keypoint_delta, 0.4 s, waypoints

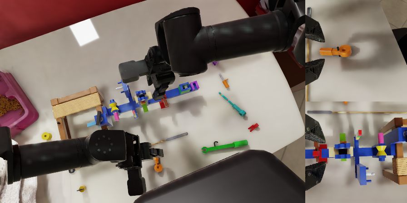R 0 755 232, -18 98 -8, -30 3 95, 39. L 4 894 7, 34 94 -6, -93 33 -15, 36. Camera 942, 0 97 24, 100 0 0

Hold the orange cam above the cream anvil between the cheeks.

R500499501500500494498500503 L508528502496501496504499496
